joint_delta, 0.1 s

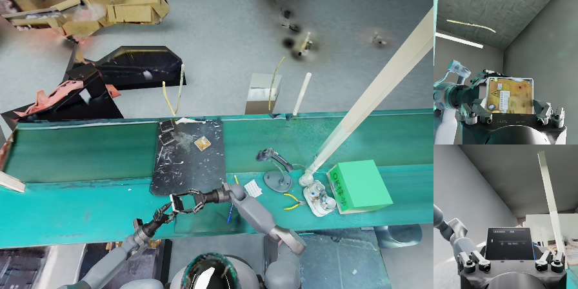R joints -35 68 -15 84 51 5 -65, 363 145 251, -18 94 29, 97 22 -12, 80. L joints 67 -18 13 -104 -133 30 61, 360 155 249, 50 -78 37, 1 43 90, 80. Camera 67 -23 1329, 48 -3 -88, -8 -100 -1

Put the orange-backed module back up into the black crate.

R500500500500500500500492 L500501500499499500499488
